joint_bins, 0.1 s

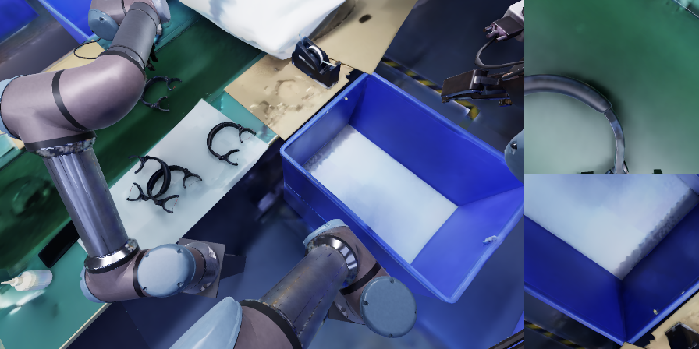R joints 44 -126 110 -95 -70 -40, 376 -320 434, 48 -1 -88, 3 100 0, 87. L joints 105 -40 53 -103 -89 106, 744 593 97, 0 1 -100, 100 0 0, 41. Camera 63 -19 798, 33 12 -94, 14 -99 -8

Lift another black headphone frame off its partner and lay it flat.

128 128 128 128 128 128 254 128 122 135 126 128 128 121
